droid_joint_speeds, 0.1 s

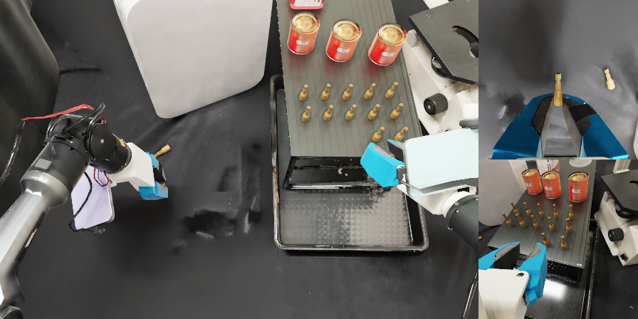R joints -30 63 -51 50 53 77, 358 -272 218, 77 23 -60, 19 -97 -14, 26. L joints -12 96 -74 -8 62 23, 344 127 63, 15 -18 -97, 97 20 12, 11. Camera 47 -20 886, 40 -1 -92, 1 -100 2

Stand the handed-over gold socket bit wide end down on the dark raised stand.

[-0.12, 0.00, 0.00, 0.14, 0.34, -0.06, 0.81, -0.19, -0.40, 0.18, -0.09, -0.05, 0.17, 1.00]
